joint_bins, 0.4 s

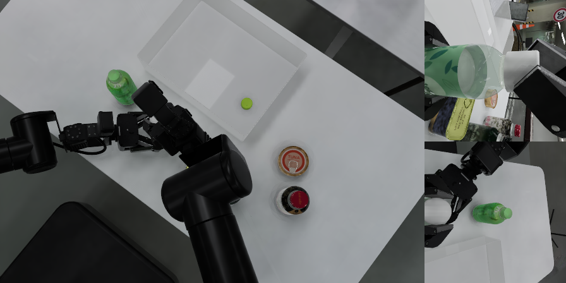R joints -69 -33 86 -88 -47 36 34, 500 11 185, 8 64 -77, 99 -13 -1, 37. L joints -14 21 -45 -69 23 -9 -11, 504 3 59, 67 -69 -26, -72 -70 0, 58. Camera 409 -205 1027, 14 11 -98, 61 -80 0

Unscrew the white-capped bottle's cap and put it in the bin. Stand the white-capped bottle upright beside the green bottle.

118 144 145 173 161 67 196 0 128 128 128 128 128 128 128 41
